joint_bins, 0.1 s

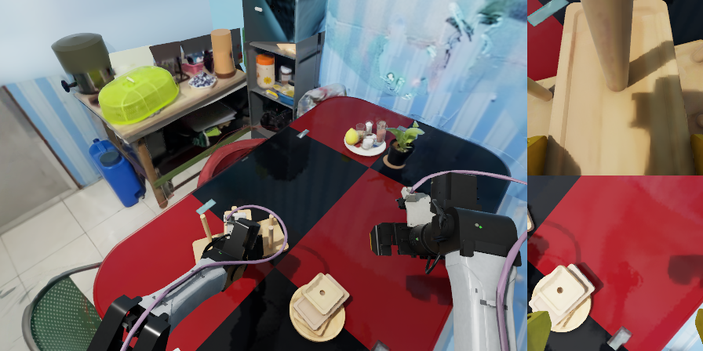R joints -13 77 97 -83 -7 -11, 273 -275 299, 46 2 -89, -1 -100 -2, 94. L joints -26 89 53 -13 -24 -24, 382 114 111, 71 10 -70, 11 -99 -2, 87. Camera -49 4 852, 69 4 -72, 2 -100 -3

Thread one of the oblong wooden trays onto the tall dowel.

128 128 128 128 128 128 255 128 131 125 134 128 128 123
